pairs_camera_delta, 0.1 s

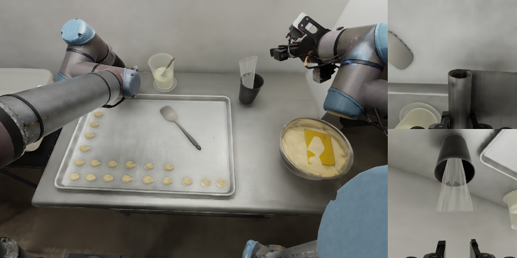R 270 -253 664, -37 -29 88, -89 39 -24, 30. L -260 -191 845, 18 21 96, -98 -1 18, 24. Camera 752, -1 -53 -85

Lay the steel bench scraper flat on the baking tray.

R: position x=+0 y=+0 z=+0 | L: position x=+0 y=+16 z=+3 rotation rx=+0.1 ry=+0.0 rz=+0.0 grip=-24
